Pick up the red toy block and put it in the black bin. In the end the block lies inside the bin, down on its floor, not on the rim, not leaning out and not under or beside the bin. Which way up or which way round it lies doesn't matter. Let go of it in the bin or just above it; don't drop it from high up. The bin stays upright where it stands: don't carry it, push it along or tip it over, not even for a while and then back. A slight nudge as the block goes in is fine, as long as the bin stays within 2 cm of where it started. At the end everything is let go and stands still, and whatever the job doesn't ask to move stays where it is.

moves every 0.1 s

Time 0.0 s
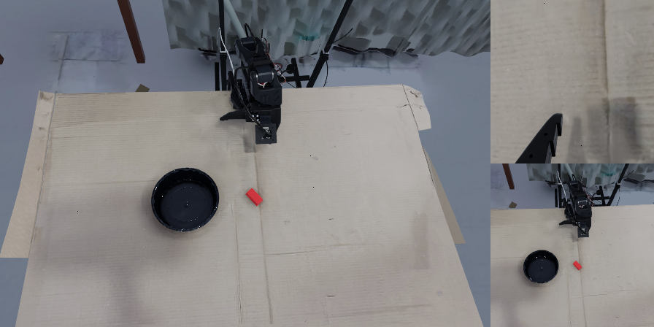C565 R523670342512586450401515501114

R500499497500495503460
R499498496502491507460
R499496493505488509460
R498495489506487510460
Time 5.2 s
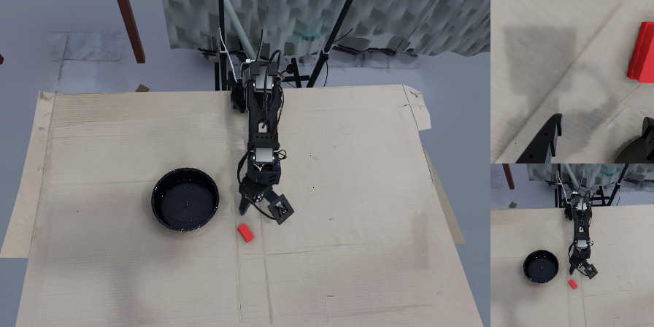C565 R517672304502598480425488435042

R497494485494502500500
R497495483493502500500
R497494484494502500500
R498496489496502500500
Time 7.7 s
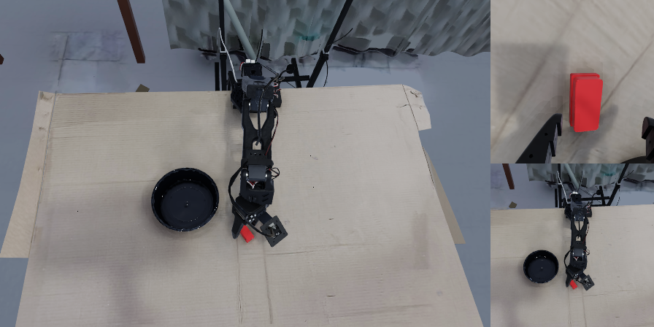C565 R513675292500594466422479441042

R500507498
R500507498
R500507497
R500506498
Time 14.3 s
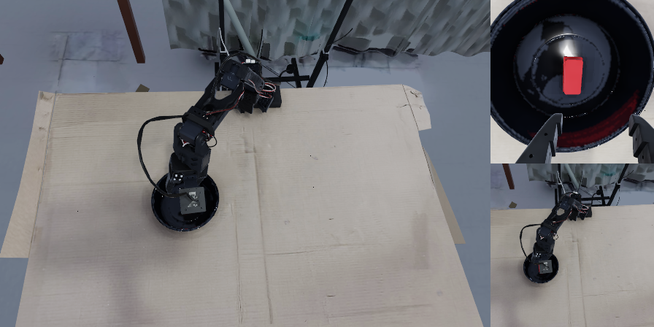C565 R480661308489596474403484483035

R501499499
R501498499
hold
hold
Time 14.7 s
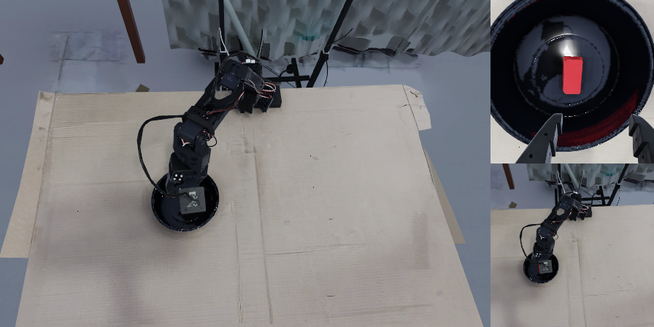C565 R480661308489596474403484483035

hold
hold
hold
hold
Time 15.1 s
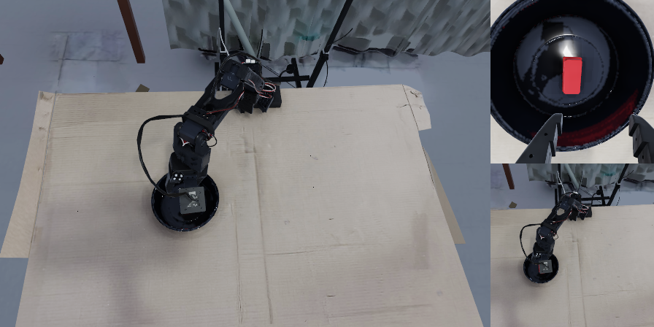C565 R480660308489596474403484483035

hold
hold
hold
hold
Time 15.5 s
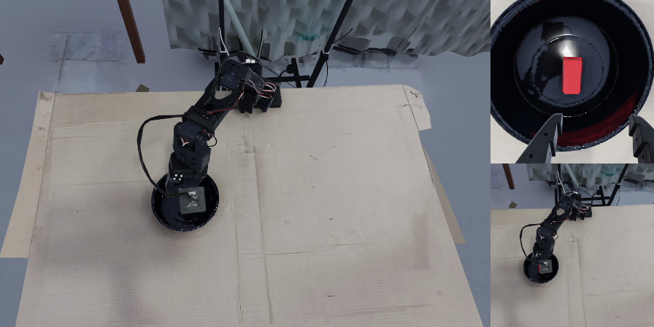C565 R480660308489596474403484483035

hold
hold
hold
hold
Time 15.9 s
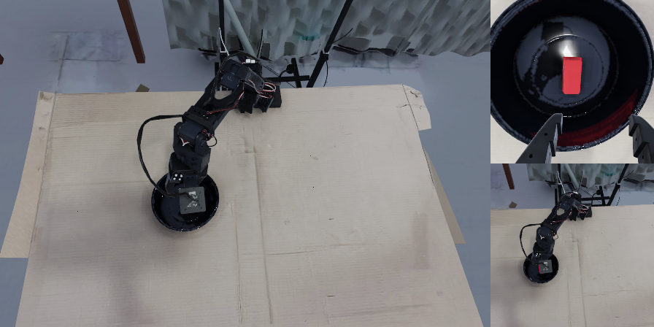C565 R480660308489596474403484483035

done
